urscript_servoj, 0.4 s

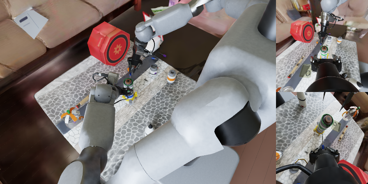R joints 6 53 -70 74 -3 2 -47, 528 -119 126, 11 29 -95, 79 55 26, 12. L joints 19 -37 43 -101 -41 25 23, 441 36 215, 24 -67 -71, -94 -34 0, 80. Camera 28 449 992, 36 -46 -82, -79 -62 0
servoj([0.1114, 0.9198, -1.2166, 1.2857, -0.0538, 0.0277, -0.8164]) # right
rq_move(220) # right
servoj([0.3233, -0.6464, 0.7444, -1.7701, -0.7179, 0.4404, 0.4067]) # left
rq_move(24) # left

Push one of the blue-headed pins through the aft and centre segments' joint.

rq_move(255) # right
servoj([0.3311, -0.7686, 0.7749, -1.6619, -0.6914, 0.4338, 0.3770]) # left
rq_move(22) # left
